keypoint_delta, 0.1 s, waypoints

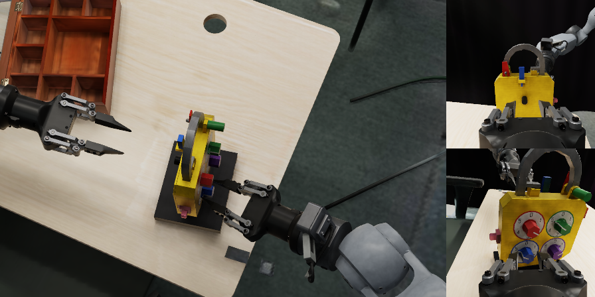R -20 927 312, -78 39 49, 48 -13 87, 32. L -163 849 371, 95 20 -23, -23 -2 -97, 39. Camera 1015, 0 92 39, 100 0 0

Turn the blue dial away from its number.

R501494503496498496500497503 L501501501498500494500500503
